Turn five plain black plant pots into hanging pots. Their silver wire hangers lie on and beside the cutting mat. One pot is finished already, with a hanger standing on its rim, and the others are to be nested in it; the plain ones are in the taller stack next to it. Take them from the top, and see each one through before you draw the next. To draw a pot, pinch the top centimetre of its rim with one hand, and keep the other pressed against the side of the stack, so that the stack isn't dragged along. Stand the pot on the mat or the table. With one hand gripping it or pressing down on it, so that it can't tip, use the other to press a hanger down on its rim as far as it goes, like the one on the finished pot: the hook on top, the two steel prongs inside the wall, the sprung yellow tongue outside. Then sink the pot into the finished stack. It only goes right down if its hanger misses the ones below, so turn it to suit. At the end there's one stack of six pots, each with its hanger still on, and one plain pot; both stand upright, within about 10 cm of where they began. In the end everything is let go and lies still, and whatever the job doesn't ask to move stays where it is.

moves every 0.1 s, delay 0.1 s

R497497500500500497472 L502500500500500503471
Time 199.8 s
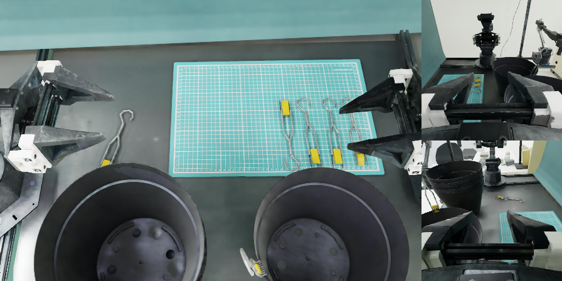C563 R548626319401517498499504600056 L464611317600501497497496400057

R495494500500500494472 L504501500500500506471
R489485500500500489483 L509499499500500512484
R486478500500500484500 L512495499501500515500
R483479498501498484500 L511494499501500518500
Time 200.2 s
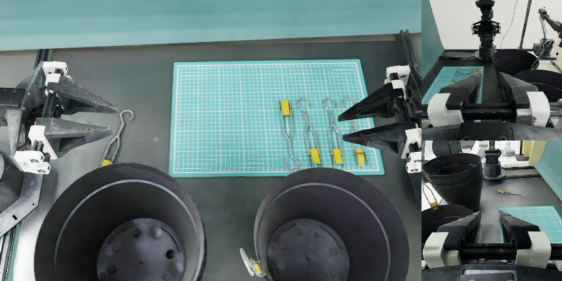C563 R547625319403525498499504600029 L465614317599510497497496400029

R481482497501497486500 L508493499501500518500
R476492493501494490500 L502494495503503516500
R471499491501492493500 L497495491505507514500
R469503490500491495500 L491497485507512510500
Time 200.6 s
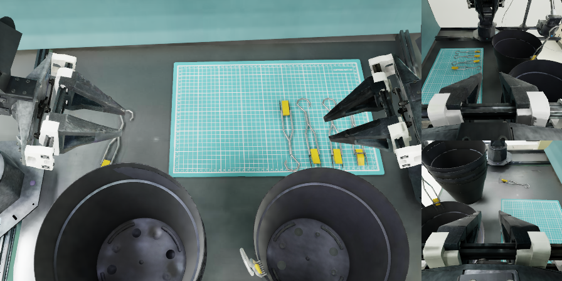C563 R541622317410543494494501600029 L468615317594533497498497400029

R468505490499491496500 L486499480508516506500
R469504490498491496500 L483500478509518504500
R470503491498491497500 L482498478509519502500
R472502492498491498500 L483498480508518502500
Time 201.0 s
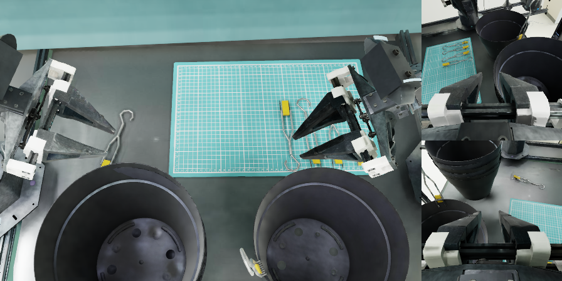C563 R531627313416551484481500598029 L464618311587546485479507402029

R474501493499492498500 L484497482508517502500
R475500493499493498500 L484497482508518502500
R475500493499493499500 L484497482509519502500
R476500493499494499500 L485497483509519503500
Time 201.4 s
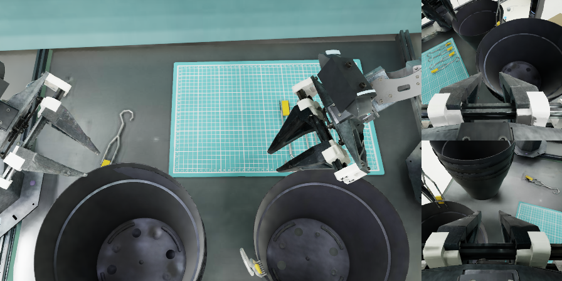C563 R521632309422557473468502595029 L457621303578555470454518413029

R477499494499495500500 L486497483509520503500
R478497494500495501500 L487497483509520503500
R479498493500495501500 L487498484509519503500
R480497494500496501500 L488499485509520503500
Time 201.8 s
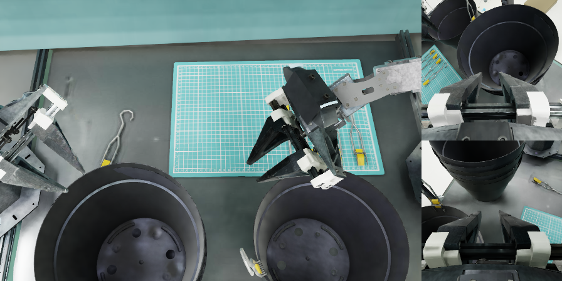C563 R514636307426560468462503592029 L452622298566563459434524429029

R481497493499496501500 L488499485510521503500
R482495492499496502500 L489498485509520504500
R483495493499496502500 L489497485509519503500
R484493493500497502500 L489498486509520503500
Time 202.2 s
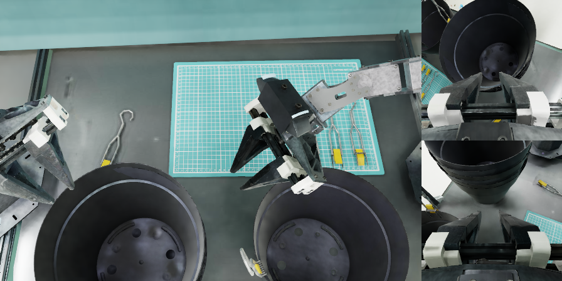C563 R508639305429561465458503591029 L448624295552572454418527450029

R484493493500497502500 L489498487509521503500
R485494493500497502500 L490498487510521504500
R485493494499497503500 L490498487510520504500
R486492494499498503500 L490498488510521503500
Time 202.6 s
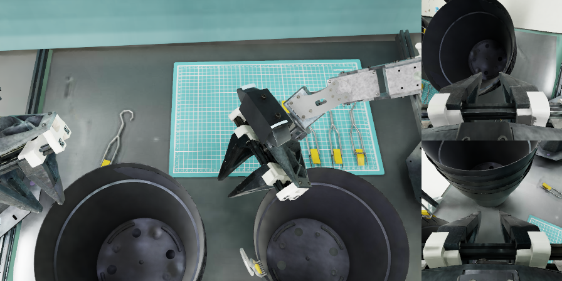C563 R504641303431562463455504589029 L444626291536580453407526474029

R486491495499498503500 L490498489509521503500
R490490495499499503500 L494497492506514502500
R491490496499499503500 L495496492505513502500
R491489496500499503500 L494496492506514501500
